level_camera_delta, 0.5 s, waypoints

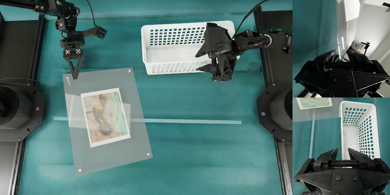R 163 582 277, -58 81 9, -2 -13 99, 33. L -241 629 258, 9 42 -90, 33 -87 -37, 41. Camera 692, -1 96 27, 100 1 0

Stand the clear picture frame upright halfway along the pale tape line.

R498457495488525523501 L500505493496503501488
